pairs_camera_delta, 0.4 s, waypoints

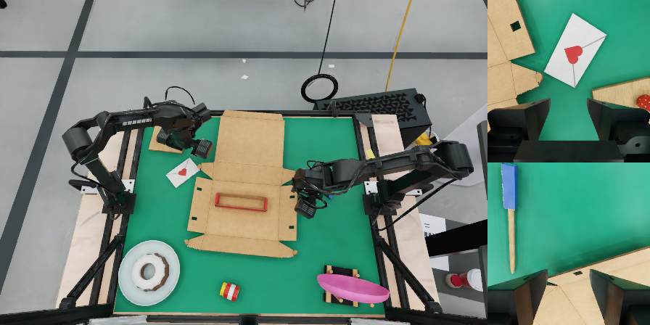R 209 111 991, -27 31 91, -45 80 -40, 45. L -202 -40 1038, -1 40 92, -93 -33 14, 50. Camera 1012, -1 -40 -91

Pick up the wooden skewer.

R: position x=+40 y=-5 z=+1 rotation rx=-2.6 ry=+7.9 rz=+2.1 grip=-1 | L: position x=-27 y=-39 z=+14 rotation rx=+0.0 ry=+1.6 rz=+3.6 grip=+7
